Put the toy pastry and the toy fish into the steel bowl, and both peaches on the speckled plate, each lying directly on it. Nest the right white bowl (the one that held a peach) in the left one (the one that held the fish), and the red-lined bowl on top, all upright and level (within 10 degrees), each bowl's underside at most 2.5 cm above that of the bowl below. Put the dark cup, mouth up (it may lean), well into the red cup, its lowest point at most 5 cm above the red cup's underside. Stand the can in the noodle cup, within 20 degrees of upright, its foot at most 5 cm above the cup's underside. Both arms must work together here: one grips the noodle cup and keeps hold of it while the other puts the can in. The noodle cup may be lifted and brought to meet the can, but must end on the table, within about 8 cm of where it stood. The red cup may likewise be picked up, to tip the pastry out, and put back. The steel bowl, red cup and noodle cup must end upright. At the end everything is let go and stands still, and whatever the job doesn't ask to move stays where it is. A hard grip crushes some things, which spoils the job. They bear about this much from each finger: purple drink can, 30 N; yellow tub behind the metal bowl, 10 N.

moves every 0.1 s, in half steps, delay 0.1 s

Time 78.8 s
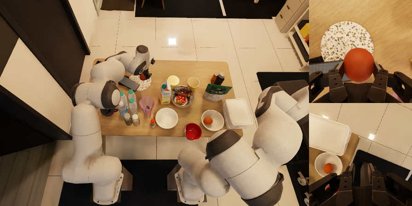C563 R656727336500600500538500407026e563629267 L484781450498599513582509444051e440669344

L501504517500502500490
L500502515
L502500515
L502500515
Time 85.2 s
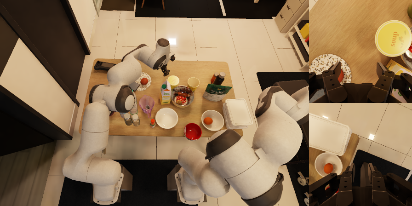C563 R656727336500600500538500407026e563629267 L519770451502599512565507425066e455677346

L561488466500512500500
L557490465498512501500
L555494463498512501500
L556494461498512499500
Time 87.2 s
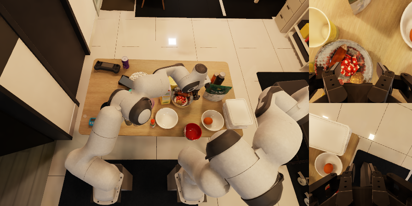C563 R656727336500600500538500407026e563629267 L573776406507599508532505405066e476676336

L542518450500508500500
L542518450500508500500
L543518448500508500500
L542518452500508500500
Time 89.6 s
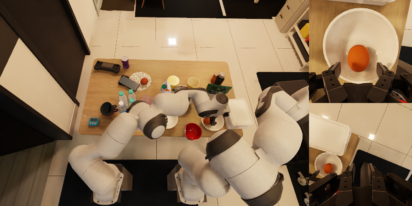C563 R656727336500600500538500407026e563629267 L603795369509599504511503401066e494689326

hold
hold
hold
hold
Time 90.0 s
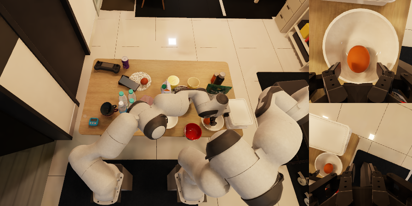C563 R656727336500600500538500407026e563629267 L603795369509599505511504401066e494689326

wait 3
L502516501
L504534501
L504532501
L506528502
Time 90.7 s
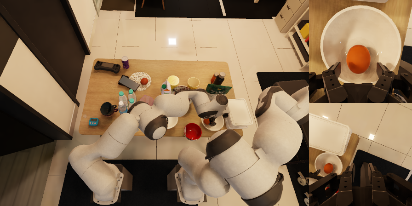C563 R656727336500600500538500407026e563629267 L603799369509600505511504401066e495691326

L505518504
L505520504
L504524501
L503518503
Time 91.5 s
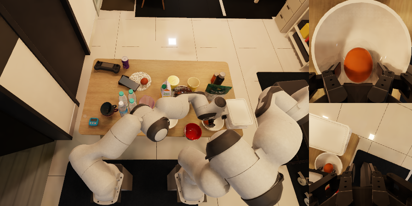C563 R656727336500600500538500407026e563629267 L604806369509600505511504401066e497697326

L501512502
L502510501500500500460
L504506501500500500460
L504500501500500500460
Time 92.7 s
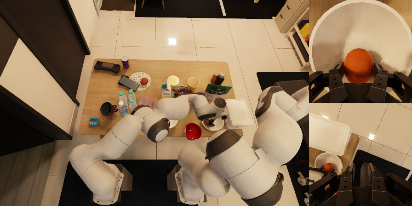C563 R656727336500600500538500407026e563629267 L605807370509599505511504401051e497698326

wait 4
L494470498
L493438496
L484404505500496500490
L477398514499494502490
L467432532499488502490
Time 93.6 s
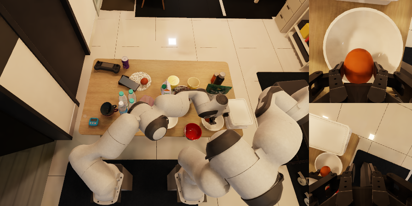C563 R656727336500600500538500407026e563629267 L603794371509599506513505401051e494689326

L464462541498484499490
L462480549498482499490
L463478552501482498490
L465474552500482500490
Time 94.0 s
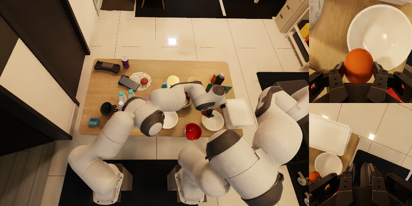C563 R656727336500600500538500407026e563629267 L595787380508600506524504403051e489682328

L464476550500482500490
L461478551500482500490
L459476552500482500490
L460476548500482500490
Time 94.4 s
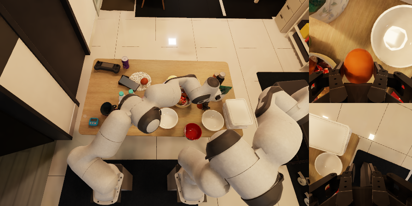C563 R656727336500600500538500407026e563629267 L587783391507599507537504407050e486680330

L459478550500480500490
L460480548500480500490
L458480548498480499490
L458480548500480500490
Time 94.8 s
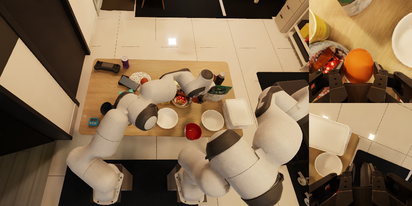C563 R656727336500600500538500407026e563629267 L578779402506599508550504413050e482678332

L458480550500480500490
L456482547500480500490
L456482547500480500490
L452484548500480500490
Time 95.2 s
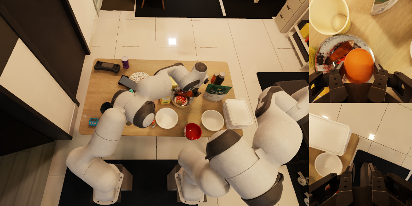C563 R656727336500600500538500407026e563629267 L569776413504599509562504422050e479676334

L455484545500480500490
L455484545501480498490
L453484544500480500490
L451488544498478499490
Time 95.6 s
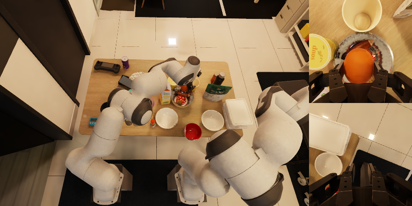C563 R656727336500600500538500407026e563629267 L558774422503599510573505432050e475676336

L451488544498478499490
L451490544501480498490
L451492544500480500490
L450492541500478500490
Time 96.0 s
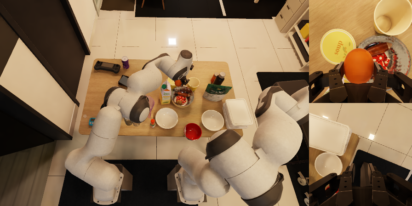C563 R656727336500600500538500407026e563629267 L547773432502599510583504444050e472676338

L450492541500478500490
L448496539500478500490
L447498538501478498490
L448496539501478498490
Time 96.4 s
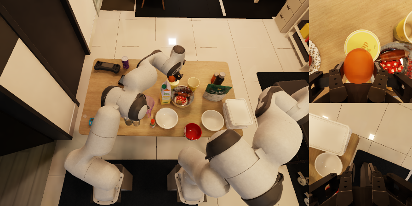C563 R656727336500600500538500407026e563629267 L536772440500599510591505458050e469676340

L447496538501480498490
L445500536500480500490
L446502534500478500490
L446502534500478500490
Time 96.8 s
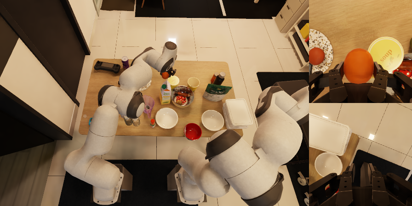C563 R656727336500600500538500407026e563629267 L523773448498599510596504473050e465677342

L446502534500478500490
L442504532498478499490
L443506531499480498490
L443506531501480498490
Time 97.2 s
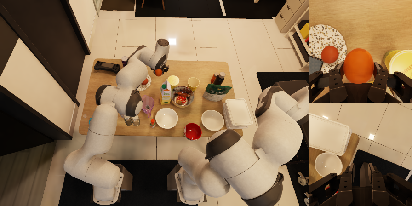C563 R656727336500600500538500407026e563629267 L511774454496599509599505489050e462679345

L443506529502480501490
L446508527500480500490
L444510527501480498490
L439510527501480498490
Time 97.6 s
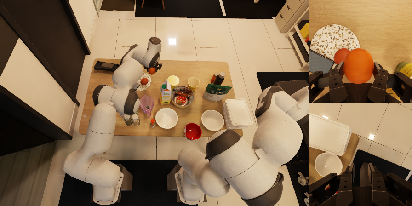C563 R656727336500600500538500407026e563629267 L498777460495599509600505504050e459681347

L440512526500480500490
L445514523500480500490
L445514523500480500490
L466504515501488498490
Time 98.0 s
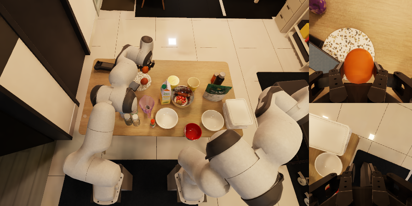C563 R656727336500600500538500407026e563629267 L485780464494599508598505519050e455684349

L473502513501490498490
L476504509500490500490
L465508512500490500490
L476506509501492498490
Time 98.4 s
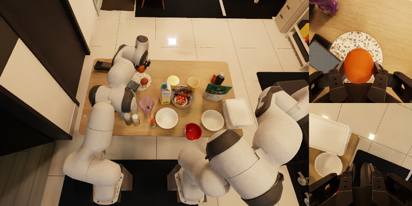C563 R656727336500600500538500407026e563629267 L477782467493599508596505527050e453686350

L486502506501494498490
L490500505500494500490
L486502506
L488500507500496500490
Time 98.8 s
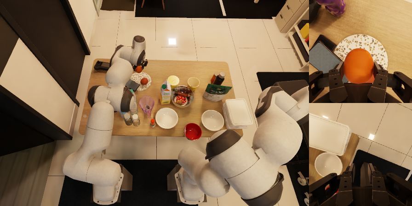C563 R656727336500600500538500407026e563629267 L473784468493599507595505531050e451688351

L490500505
L490500505501496498490
L489500507501494498490
L494498506
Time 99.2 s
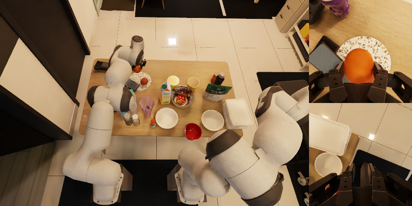C563 R656727336500600500538500407026e563629267 L470784468493599507594505534050e451689351

L501496504
L506496502
L504496501
L502496501
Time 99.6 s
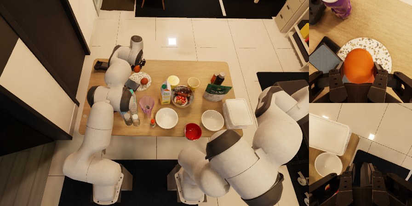C563 R656727336500600500538500407026e563629267 L470785469493599507594504535050e450689352

hold
hold
L499520502
L499544502
L498564506
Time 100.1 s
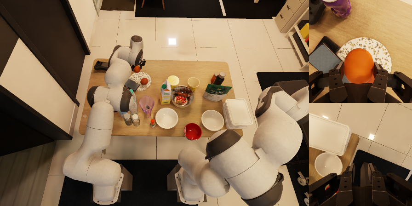C563 R656727336500600500538500407026e563629267 L470786469493600507594504535050e450691352

L498564508
L498532508
L498524506
L499526504
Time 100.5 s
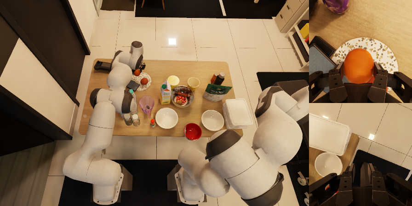C563 R656727336500600500538500407026e563629267 L469797470493599507594504535050e451698353

L498538501
L501528504
L500514506
L499512504
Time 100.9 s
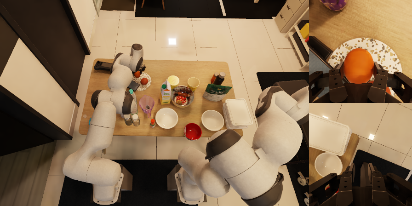C563 R656727336500600500538500407026e563629267 L469803470493599507594504535050e451703354

L498518499
L499520502
L501514504
L499508504
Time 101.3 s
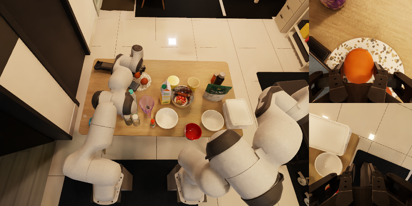C563 R656727336500600500538500407026e563629267 L469806470493599507594504535050e451705354

L500510500
L500510500
L499508502500500500515
L499506502502500501515
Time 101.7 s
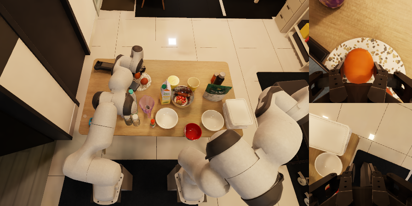C563 R656727336500600500538500407026e563629267 L469807470493600507594504535050e451707354

L499500502502500501515
L500500500500500500510
hold
hold
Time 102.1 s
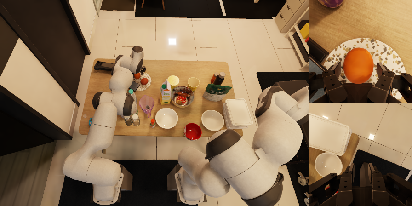C563 R656727336500600500538500407026e563629267 L469808470493599507594505535066e451707354

hold
hold
hold
hold
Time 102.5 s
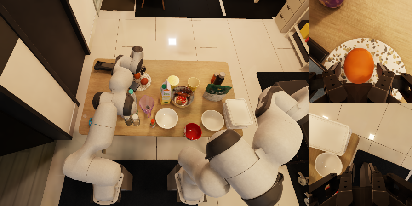C563 R656727336500600500538500407026e563629267 L469808470493599507594504535066e451708354

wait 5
R492524506503496503500
R482548511508492507500
R473566515512490508500
R475564513512490508500
R473558513512488508500
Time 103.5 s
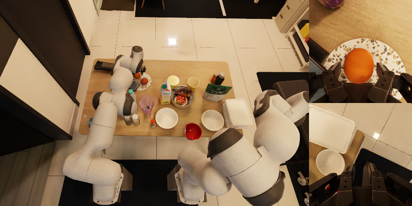C563 R652736338496600506543507410026e565629269 L469808470493599507594504535066e451708354

R475560513512488508500
R473562513514490509500 L501472498
R473562513514490509500 L503444497
R475560513512490508500 L489424503510506501500
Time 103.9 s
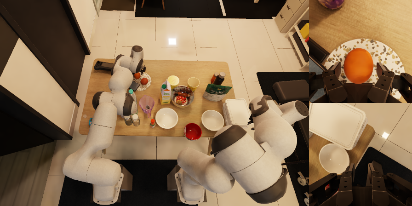C563 R646749340489598514549517415026e568629271 L469805471493599507594504535066e451705354

R475560513512490508500 L474428509518512503500
R484536510507494504500 L475468505514510502500
R485538508509494505500 L470482508516510503506
R479544513511490505500 L465476525524516503506
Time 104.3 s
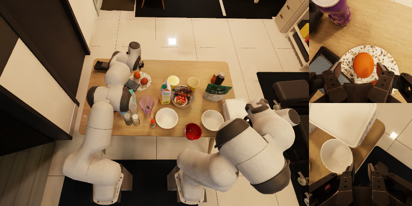C563 R642759342484597519553525419026e572630277 L466793473493598517596502529066e449690352

R473566515514488509500 L452464527532518504505
R478568516512490508500 L447464522529518502500
R479560521512490508500 L455468524530518503500
R481558521512490508500 L457470524530518503500
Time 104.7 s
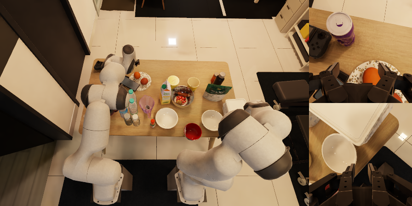C563 R636771344477594525558534426026e577632287 L457786479494592538599499516072e445683350

R480560523512490508500 L453466525530518503500
R482558526514490509500 L453466523529518502500
R491536516509494505500 L473480513516510501500
R494530513507494504500 L483486507513508500500
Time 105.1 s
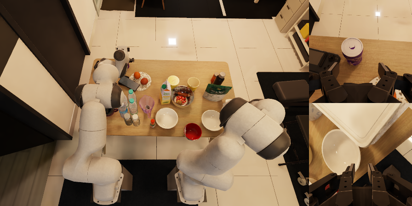C563 R632783348470590531561543433026e582636299 L447780485498582557600499504072e439680350

R493526517508494502500 L488482511512510502500
R492534519509494505500 L478480512516510501500
R496530511505496504500 L475490505510506501500
R498516512 L496502507504504499500
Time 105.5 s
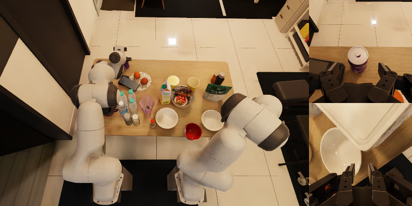C563 R630789350466588533562547437026e585639306 L443777488501577564600500498072e436681350

R496512511 L506510508
R493516510 L503512511
R496516507 L497512510
R498512508 L499508510
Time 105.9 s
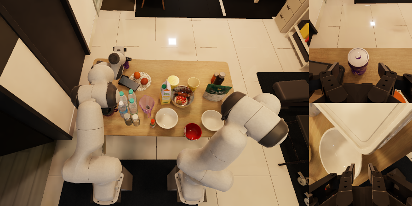C563 R629792351465588534562548438026e587641309 L444778489502576565600500497072e434683351

R496512507 L500508508
R495514509 L500508508
R498510506 L501506504
R503502505
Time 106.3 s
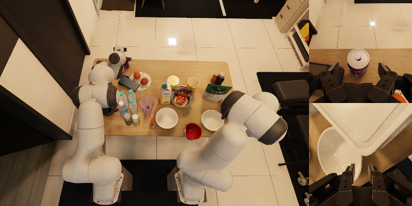C563 R628795352465588534562548438026e587643311 L444780491502576565600500497072e434686352

R503498503
hold
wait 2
R494512506
R491524510
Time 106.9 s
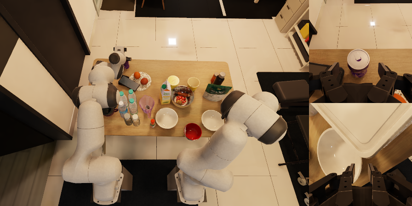C563 R628795353466588534562548438026e588643312 L444780491502576565600500497072e434686352

R489530509
R493524508
R496514507
R496514505
